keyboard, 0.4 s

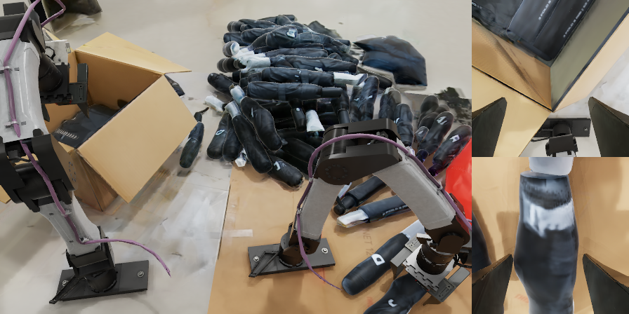R 413 780 360, 21 97 10, 58 -4 -81, 75. L -395 491 645, -5 88 48, 99 -2 13, 87. Camera 802, 0 70 71, 100 0 0

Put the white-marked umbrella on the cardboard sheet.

R> r1 s1
